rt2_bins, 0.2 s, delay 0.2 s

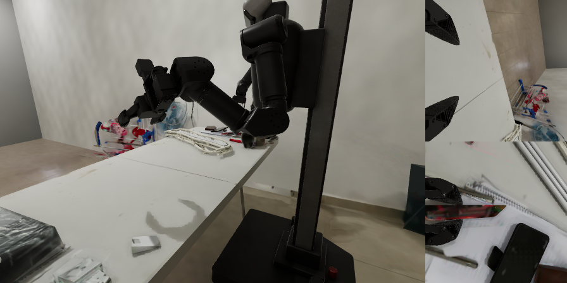R 398 -490 21, 12 5 -99, 39 -92 0, 28. L 380 455 255, 77 -29 -57, -37 -93 -3, 92. Camera -223 1008 421, 45 -85 -28, -88 -47 0

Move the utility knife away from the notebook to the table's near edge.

0 125 134 157 128 129 128 255 128 128 128 128 128 128 0
